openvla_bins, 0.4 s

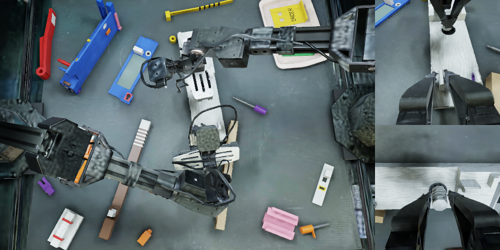R 31 -107 878, 0 24 97, -18 -95 24, 20. L 31 9 856, -13 -71 69, 99 -16 3, 7. Camera 874, -1 -24 -97

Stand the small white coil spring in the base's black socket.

128 128 128 128 128 127 0 128 128 128 128 128 128 0
